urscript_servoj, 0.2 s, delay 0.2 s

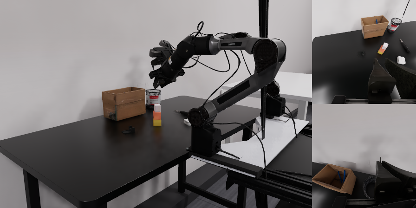R joints 22 115 -95 1 3 11, 578 -81 250, 88 32 -36, 29 -95 -12, 8. L joints 4 39 -31 -21 41 30, 221 270 216, 73 -17 -66, -22 -97 0, 24. Camera -480 1046 392, 66 -72 -24, -73 -68 1
servoj([0.3769, 2.0094, -1.6546, 0.0094, 0.0491, 0.1864]) # right
rq_move(236) # right
servoj([0.0641, 0.6818, -0.5393, -0.3653, 0.7160, 0.5304]) # left
rq_move(194) # left

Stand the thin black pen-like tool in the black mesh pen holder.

servoj([0.4006, 2.1323, -1.6153, 0.0605, -0.2703, 0.0910]) # right
rq_move(255) # right
rq_move(193) # left
